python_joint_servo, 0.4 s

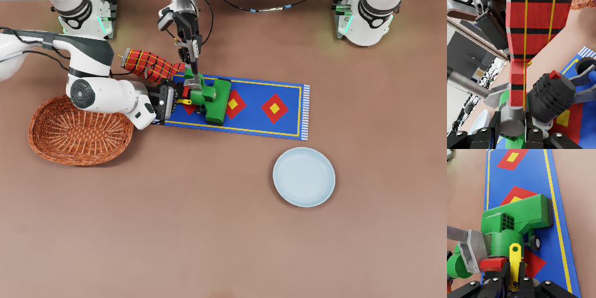R joints -49 78 79 -131 -52 131 -9, 350 -140 111, -36 53 -77, 85 -15 -50, 14. L joints -78 55 -21 -86 87 82 -87, 224 -104 110, 96 13 -24, -13 -57 -81, 31. Camera 844 27 1039, -33 -2 -94, -2 100 -2
right.servo_j([-0.849, 1.357, 1.374, -2.279, -0.905, 2.289, -0.163])
right.gripper.move(0.014)
left.servo_j([-1.363, 0.969, -0.374, -1.499, 1.512, 1.424, -1.514])
left.gripper.move(0.031)

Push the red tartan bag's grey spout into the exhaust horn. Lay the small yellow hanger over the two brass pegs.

right.servo_j([-0.846, 1.358, 1.374, -2.278, -0.904, 2.289, -0.163])
right.gripper.move(0.000)
left.servo_j([-1.314, 0.871, -0.390, -1.630, 1.519, 1.546, -1.799])
left.gripper.move(0.000)
